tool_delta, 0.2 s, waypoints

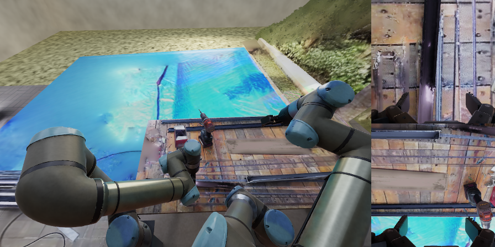R 397 507 477, -2 88 47, -100 0 -4, 88. L 30 851 380, 2 100 2, -2 -2 100, 87. Camera 928, -1 72 69, 100 1 0

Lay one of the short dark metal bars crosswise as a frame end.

L493482518502502510500
